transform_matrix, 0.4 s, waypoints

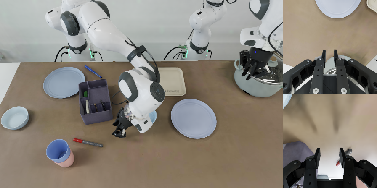R 643 -127 51, -1 -50 -86, 100 -2 0, 44. L 529 423 291, -1 7 -100, -90 -44 -2, 21. Camera 1041 -33 886, -58 3 -81, 3 100 2
right matrix: 0.020 1.000 -0.013 0.643 0.863 -0.024 -0.505 -0.127 -0.505 -0.001 -0.863 0.051; gripper: 0.044
left matrix: 0.436 -0.900 -0.012 0.529 -0.897 -0.435 0.071 0.423 -0.069 -0.020 -0.997 0.291; gripper: 0.021

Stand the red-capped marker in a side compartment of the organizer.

right matrix: 0.019 1.000 -0.010 0.693 0.864 -0.022 -0.503 -0.197 -0.503 0.001 -0.864 0.042
left matrix: 0.437 -0.900 -0.009 0.529 -0.897 -0.436 0.071 0.424 -0.068 -0.023 -0.997 0.290
